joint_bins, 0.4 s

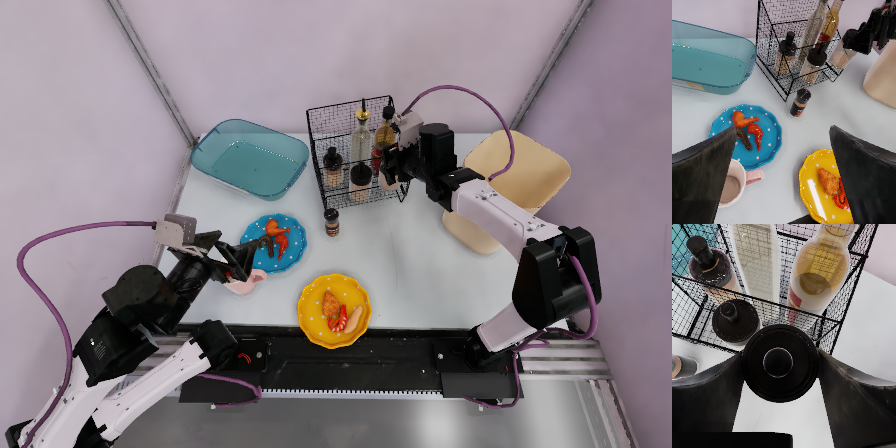R joints 21 93 69 -3 -6 -7, 443 -116 210, 80 42 -43, 49 -87 5, 62. L joints -46 16 46 -37 -25 -15, 167 224 310, 93 -36 -10, -33 -92 19, 86. Camera -124 8 849, 51 3 -86, 1 -100 -3

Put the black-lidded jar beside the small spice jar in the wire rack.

127 134 128 135 126 128 63 128 128 128 128 128 128 255
